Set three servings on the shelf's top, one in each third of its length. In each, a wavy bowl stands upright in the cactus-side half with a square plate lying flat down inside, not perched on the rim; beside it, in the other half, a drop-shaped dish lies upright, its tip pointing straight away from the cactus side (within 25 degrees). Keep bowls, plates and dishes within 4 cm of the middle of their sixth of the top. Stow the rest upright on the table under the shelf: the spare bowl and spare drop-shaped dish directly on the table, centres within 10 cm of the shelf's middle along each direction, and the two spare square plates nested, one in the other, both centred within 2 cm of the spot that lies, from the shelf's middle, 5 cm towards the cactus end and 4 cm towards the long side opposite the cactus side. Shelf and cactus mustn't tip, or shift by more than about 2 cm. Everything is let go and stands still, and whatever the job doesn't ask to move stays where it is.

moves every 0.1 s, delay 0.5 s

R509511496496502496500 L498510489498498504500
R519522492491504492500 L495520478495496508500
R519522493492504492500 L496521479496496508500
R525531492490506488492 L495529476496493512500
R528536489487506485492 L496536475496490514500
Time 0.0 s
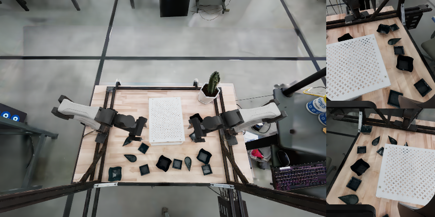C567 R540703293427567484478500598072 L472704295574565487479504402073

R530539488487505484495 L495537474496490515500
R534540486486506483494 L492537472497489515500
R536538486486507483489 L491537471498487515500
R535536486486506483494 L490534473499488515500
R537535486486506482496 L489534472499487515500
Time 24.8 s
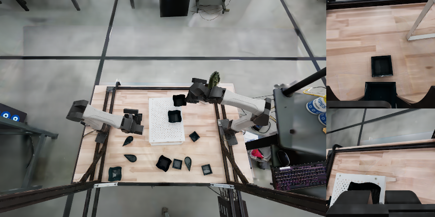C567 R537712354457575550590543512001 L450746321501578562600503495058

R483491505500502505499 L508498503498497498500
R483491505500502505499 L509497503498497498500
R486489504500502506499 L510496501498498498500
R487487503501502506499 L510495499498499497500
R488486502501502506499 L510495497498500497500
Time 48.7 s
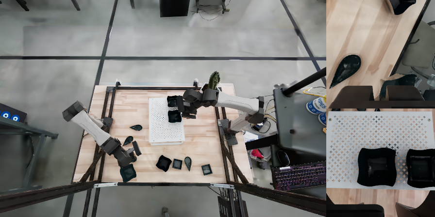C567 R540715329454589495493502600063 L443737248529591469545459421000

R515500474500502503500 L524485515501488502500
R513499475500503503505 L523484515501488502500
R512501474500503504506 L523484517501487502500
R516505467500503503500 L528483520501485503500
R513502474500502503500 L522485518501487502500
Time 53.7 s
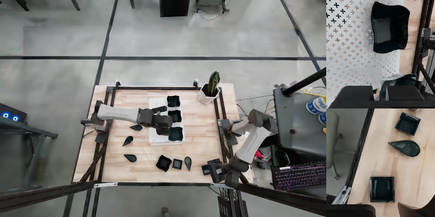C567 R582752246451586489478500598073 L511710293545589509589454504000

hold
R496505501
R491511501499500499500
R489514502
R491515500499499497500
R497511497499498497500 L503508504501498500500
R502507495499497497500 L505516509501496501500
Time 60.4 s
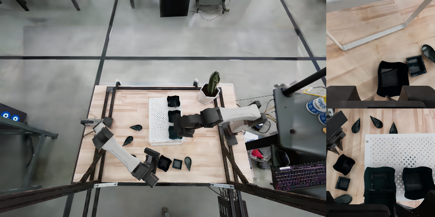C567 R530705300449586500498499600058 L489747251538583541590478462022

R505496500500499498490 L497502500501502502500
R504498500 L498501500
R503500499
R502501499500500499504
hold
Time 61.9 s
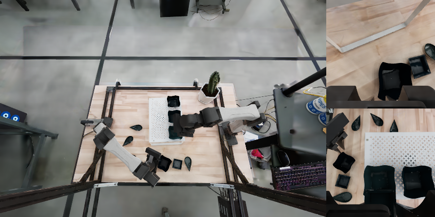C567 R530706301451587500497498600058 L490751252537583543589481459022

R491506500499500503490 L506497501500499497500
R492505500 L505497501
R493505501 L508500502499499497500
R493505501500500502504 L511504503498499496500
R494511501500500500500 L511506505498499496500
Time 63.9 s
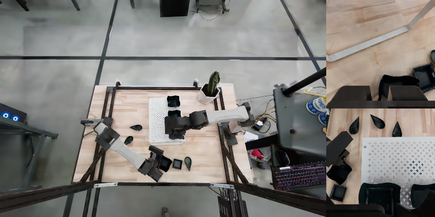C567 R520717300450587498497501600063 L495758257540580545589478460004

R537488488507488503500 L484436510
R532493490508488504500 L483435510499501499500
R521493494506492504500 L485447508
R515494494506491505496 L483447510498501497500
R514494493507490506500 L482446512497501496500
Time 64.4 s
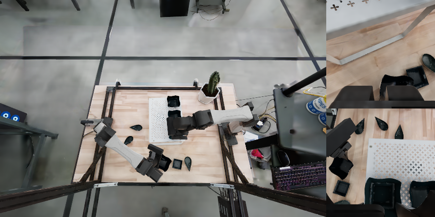C567 R524711298449586496490499599063 L493746258538580546589481459000

R519497491508488506500 L480441513497501496500
R520497488508487506494 L474442519496500495500
R517497488507486507494 L469447525497500495500
R513496490507487507495 L468456527498500496500
R512498489507486507496 L467463532497499494500
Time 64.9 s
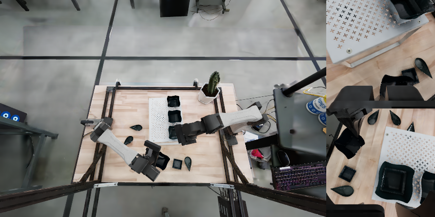C567 R534712293451587493475494597060 L490731261539580546589480459000

R512499487507486507494 L469468533495499491500
R510497489506488507500 L475472529495499491500
R508496490506488507500 L480473527493498488500
R506496490506488508494 L482479526493498487500
R507497489506487508494 L477487531494497488500
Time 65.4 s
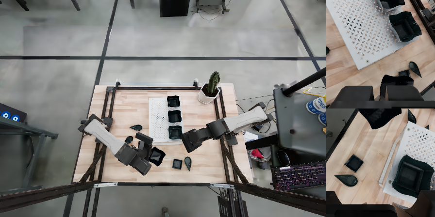C567 R541716287452587489458488590050 L482715267544579542587473459000

R508498488506487507489 L476490532495497488500
R507497488506487508500 L477492531494496487500
R506497488506487508500 L478495531495496487500
R504494493504491507500 L487494520496497489500
R503494493504491507496 L489498520496497489500
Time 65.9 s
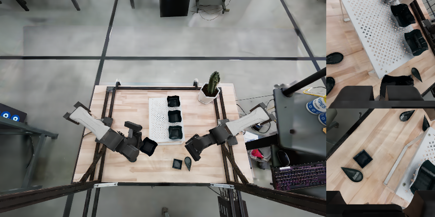C567 R545720281453587485442482580039 L470710281548578540586466463000

R504496492504491508500 L488503521496496488500
R506499488505488508500 L481509528496495488500
R508501486505487507500 L482512529496494486500
R506501485505486508500 L488514527495493484500
R504500486505487508500 L493516523496494484500
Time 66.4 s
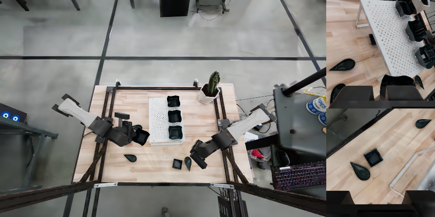C567 R548724275454587482430477568030 L459711293553575539584457468000

R504504485505487508496 L503520519496493484500
R504508484505486508500 L511522515496493483500
R503510485506487507500 L516521512496493483500
R504513487505488506500 L521522508497495487500
R502514487505489505500 L525520504498496489500
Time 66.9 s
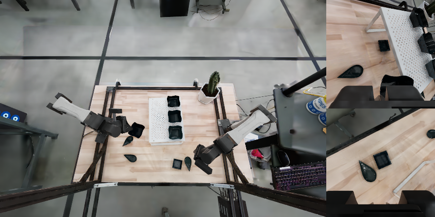C567 R552729269455587479420472553025 L450720305558570541581447476000

R503517489505490505500 L528521502498496491500
R503514491504492504500 L524518499499497493500
R503515492504493504500 L523515499499498494500
R502515493503493504500 L523509498499498493500
R502517493503494503500 L524507499499498493500
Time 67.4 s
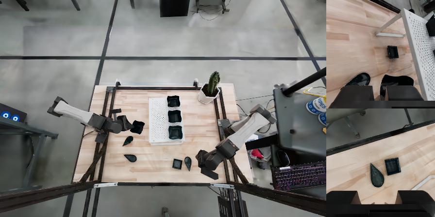C567 R555734263456586475413467537019 L450735312560565546578439485000

R502516494503494503500 L520507499499498494500
R500508495502496503500 L515501499499499494500
R497505495501498503500 L513498499499499495500
R495504496 L512498499499499495500
R495506497 L511501499499499497500
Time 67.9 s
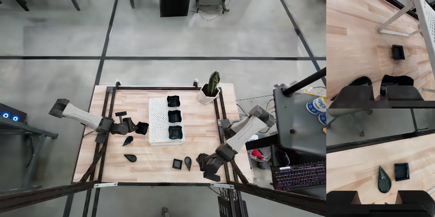C567 R557742259459587473410465526019 L457747313558565548579440487000

R496507498 L511501499499499497500
R496507499 L510500499500499497500
R496507499501500501500 L511500498500499497500
R496506500 L510498498499500496500
R498503500 L508495498499500496500
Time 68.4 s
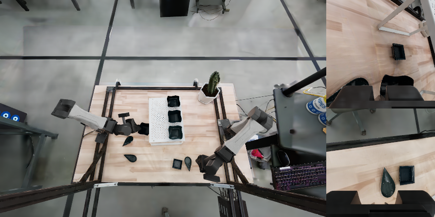C567 R557747258459587473409464522019 L460750313559565549578439488000

L507493498499500495500
L505494499499500497500
L504495499
L504495499
L504496499
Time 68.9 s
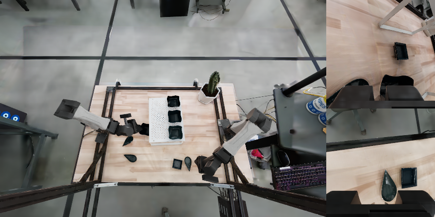C567 R556750257459587473409464521019 L462753313558565550579440488000

L503496499
L503496499
R499499501 L502497499
R499499501 L502497499
R499499501 L502497499
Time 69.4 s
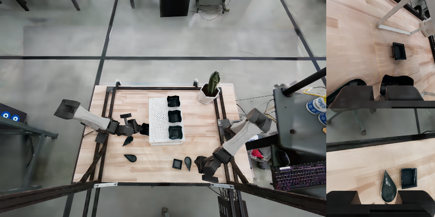C567 R556750257459587473409464521019 L463752312559564549578438488000

R499498501 L502497499
L502497499
L502497499
L502497499
L502497499
L502497499
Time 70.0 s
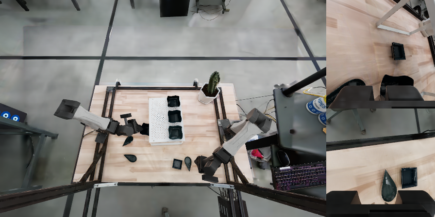C567 R556750257459587473409464521019 L463752312559564549577438488000

L501498499
hold
hold
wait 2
R494507501500501502500 L509504498
R488515502501501503500 L520507497499501500500
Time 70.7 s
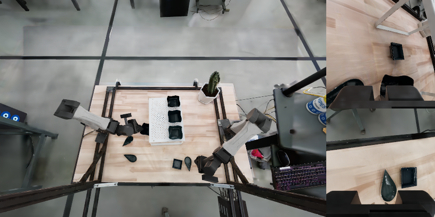C567 R556750257459587474409463521019 L464751312560564549577437488000

R486519503501502504500 L524510496
R486521504502502503500 L524510496
R490517503502502502500 L516506496
R493511502 L510503497
R495507500 L505503498
R497507501 L502505498
R499508502 L501506498
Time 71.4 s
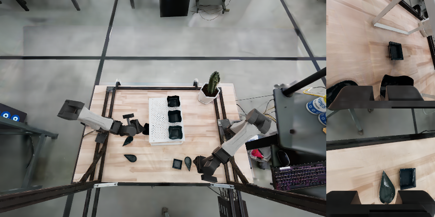C567 R554752257456586474411461521019 L468753312559564549577438489000

R499508502 L500506498
R496512500 L509508497499501501500
R493514497500500500500 L519508496499501499500
R492513495 L522509496
R492511494 L522508495499500498500
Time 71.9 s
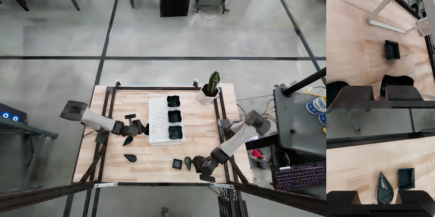C567 R552754257454585474412458522019 L472753311560563549576436489000

R493508495 L517506496
R494507496 L512505497500500499500
R497507497499500501494 L506503499
R499508498500500500494 L503502500
R500507499500500500481 L500501500500500501514
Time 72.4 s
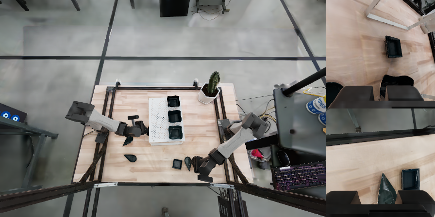C567 R550759257455586476411459521019 L476757311559565548577437488000

R501504499500500500490 L498500501500500502510
R501502499 L495500501501500503525
R501501499 L492502502501500504510
R502488500500500499500 L476504505502500507509
R503475501501499498500 L461505507502499509500
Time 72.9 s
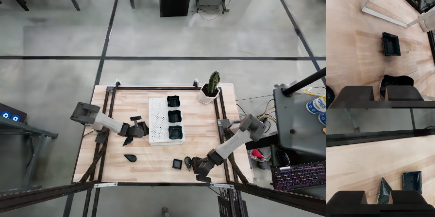C567 R549762256454585476412458522006 L479758310560564548576437489000

R504470501 L456505508502499509500
R504462501 L447505510503499510500
R503458500498498500500 L443505511503499510500
R504458501498497499500 L439502511503499510500
R509468514498494498500 L445498498503505513500
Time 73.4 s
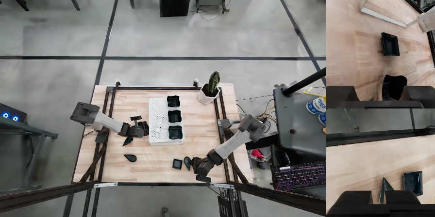C567 R549762257453585476412458522000 L479757310560564548576437489025

R514479528497493498500 L451497487503511517500
R515487526497493498500 L461503487503510517500
R517497531498491498500 L465508486503511521511
R513499530497489500500 L467511483504513524511
R510498522496490501500 L471511485504511521506
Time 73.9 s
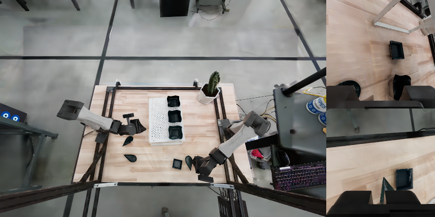C567 R549753258454585476412458521000 L466752312559565547578438488025

R504496523495490504500 L469511485504512521511
R500495521494487507500 L465512487505513523512
R501496518494487507500 L467510488505512521507
R497497523495487508500 L467506488505512521510
R492497521495485510500 L465503488505512521512
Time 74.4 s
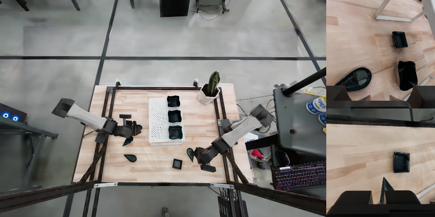C567 R553751273454585474411458517000 L457749306555573541583450476037

R491497518495486511500 L466502490505511520507
R487494521497486514500 L464500491505512521511
R482489520497485517500 L461499493506512522513
R479485518497486518500 L461498494506512521507
R479490521498489515500 L463496493506512519500
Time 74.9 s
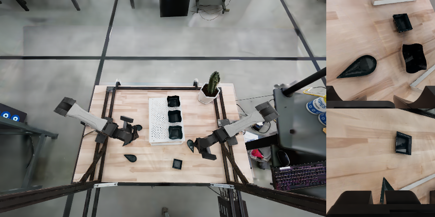C567 R554753287453583470412454512000 L451750299547581535586466463058

R481495519499490513500 L465495493505512518500
R485500517500491509500 L469495495505510517500
R486499516500492508500 L473499497505509515500
R485494511500493508500 L475503500505509514500
R483490508500494509500 L476505501505508513500
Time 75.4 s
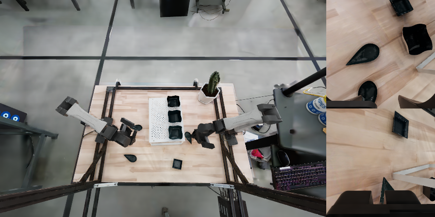C567 R550756302446577467417445507000 L443747293537587532584482449072

R484489505499494508500 L479504501504507511500
R485489503499495508500 L485506502503505508500
R487489503499496507500 L490508504503503506500
R487488501499496506500 L492510506503502505500
R488489501498496505500 L494512507503501504500
